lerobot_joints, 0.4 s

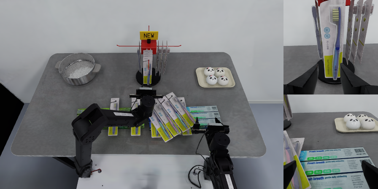R joints 3 2 0 -12 3 2, 239 -304 112, 97 -2 -26, -2 -100 -3, 92. L joints -52 109 58 43 -52 -5, 408 7 172, 99 0 -12, 0 -100 -3, 30. Camera -153 3 918, 56 3 -83, 2 -100 -2
{"right_j1.pos": 3.5, "right_j2.pos": 1.9, "right_j3.pos": 0.4, "right_j4.pos": -11.6, "right_j5.pos": 3.1, "right_j6.pos": 2.2, "right_grip.pos": 100, "left_j1.pos": -51.8, "left_j2.pos": 109.2, "left_j3.pos": 58.1, "left_j4.pos": 42.5, "left_j5.pos": -51.6, "left_j6.pos": -4.9, "left_grip.pos": 33}

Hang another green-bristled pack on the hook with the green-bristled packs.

{"right_j1.pos": 3.5, "right_j2.pos": 1.9, "right_j3.pos": 0.4, "right_j4.pos": -11.6, "right_j5.pos": 3.1, "right_j6.pos": 2.2, "right_grip.pos": 100, "left_j1.pos": -53.2, "left_j2.pos": 99.3, "left_j3.pos": 64.4, "left_j4.pos": -3.8, "left_j5.pos": -47.6, "left_j6.pos": -29.4, "left_grip.pos": 32}
